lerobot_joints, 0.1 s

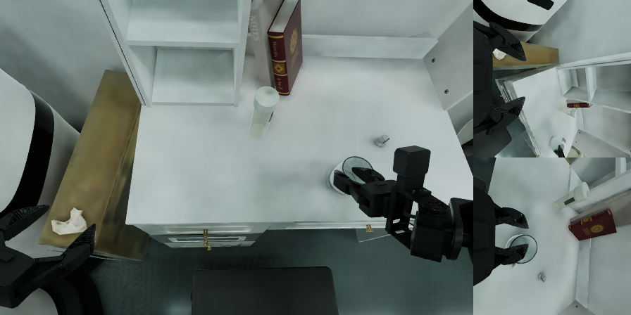R joints 12 -26 14 -140 -58 62 -49, 381 -136 99, 69 10 -72, 14 -99 0, 43. L joints 33 8 61 -140 1 45 -76, 264 451 201, 75 -29 -59, -36 -93 1, 92. Camera 151 186 719, 40 -7 -91, -3 -100 6
{"right_j1.pos": 11.7, "right_j2.pos": -25.8, "right_j3.pos": 14.4, "right_j4.pos": -139.9, "right_j5.pos": -58.2, "right_j6.pos": 61.7, "right_j7.pos": -48.9, "right_grip.pos": 46, "left_j1.pos": 33.3, "left_j2.pos": 7.7, "left_j3.pos": 60.6, "left_j4.pos": -139.6, "left_j5.pos": 0.8, "left_j6.pos": 45.2, "left_j7.pos": -76.0, "left_grip.pos": 100}

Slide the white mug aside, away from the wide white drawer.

{"right_j1.pos": 11.9, "right_j2.pos": -26.3, "right_j3.pos": 15.5, "right_j4.pos": -138.5, "right_j5.pos": -56.5, "right_j6.pos": 60.0, "right_j7.pos": -47.5, "right_grip.pos": 45, "left_j1.pos": 33.3, "left_j2.pos": 7.7, "left_j3.pos": 60.6, "left_j4.pos": -139.6, "left_j5.pos": 0.8, "left_j6.pos": 45.2, "left_j7.pos": -76.0, "left_grip.pos": 100}
